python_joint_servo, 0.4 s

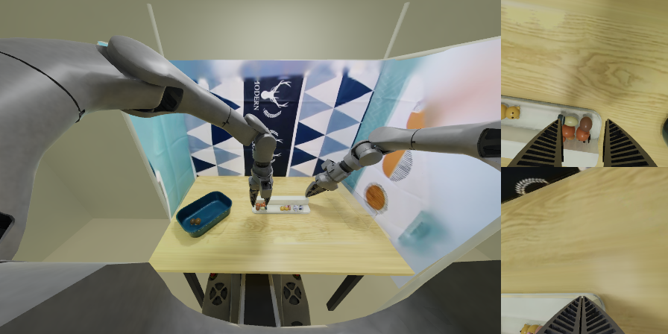R joints 12 -62 -117 -75 130 -51 -5, 336 -283 63, 28 39 -88, -4 -91 -41, 0. L joints -27 8 130 -86 -11 -12 -54, 255 -20 83, 13 1 -99, -15 99 -1, 54. Base. Camera -239 25 578, 86 0 -51, 0 -100 0
right.servo_j([0.208, -1.084, -2.040, -1.305, 2.270, -0.897, -0.086])
right.gripper.move(0.000)
left.servo_j([-0.475, 0.141, 2.275, -1.506, -0.194, -0.213, -0.934])
left.gripper.move(0.054)
base.move(0.000, 0.000, 0.000)

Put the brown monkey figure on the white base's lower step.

right.servo_j([0.208, -1.082, -2.042, -1.304, 2.272, -0.900, -0.093])
left.servo_j([-0.627, 0.445, 2.367, -1.923, -0.401, 0.276, -0.864])
left.gripper.move(0.033)
